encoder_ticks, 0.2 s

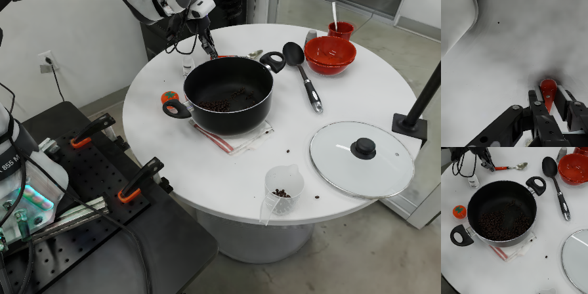R joints 37 68 -20 -79 -5 150 79, 697 214 16, 22 -27 -94, 69 72 -4, 16. Camera 54 -478 589, 45 48 -75, 70 -71 -4
2471,2821,1820,1145,1987,3750,2943,16

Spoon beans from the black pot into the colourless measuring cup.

2472,2820,1820,1145,1987,3749,2940,0
